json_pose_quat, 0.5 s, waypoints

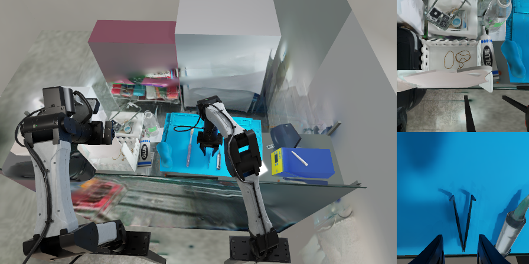R 357 -62 34, -33 2 -94, -6 -100 0, 30. L 272 295 309, 48 1 -88, 2 -100 1, 97. Camera -99 -42 938, 53 3 -85, 4 -100 -1
{"right": {"position": [0.357, -0.062, 0.034], "rotation": [0.007, -0.985, 0.031, 0.169], "gripper": 0.030}, "left": {"position": [0.272, 0.295, 0.309], "rotation": [0.000, 0.969, 0.012, 0.247], "gripper": 0.097}}

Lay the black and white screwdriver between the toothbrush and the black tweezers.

{"right": {"position": [0.343, -0.112, 0.080], "rotation": [0.012, -0.995, -0.042, 0.085], "gripper": 0.050}, "left": {"gripper": 0.098}}
